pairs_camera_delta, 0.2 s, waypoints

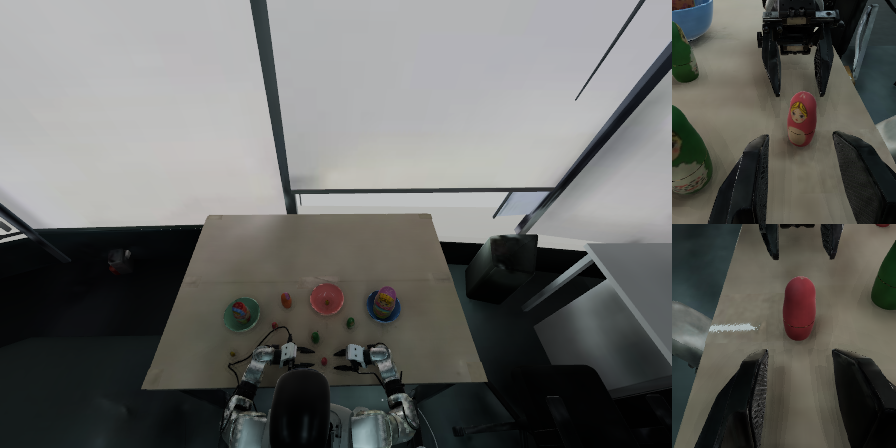R 2 489 968, -93 25 26, -1 -74 67, 37. L -86 470 952, 97 13 19, 3 74 -67, 36. Camera 1077, 2 -65 -76

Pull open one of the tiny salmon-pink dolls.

R: position x=+0 y=-3 z=+0 rotation rx=+0.4 ry=+0.0 rz=+0.5 grip=-1 | L: position x=+0 y=+0 z=+0 grip=-1
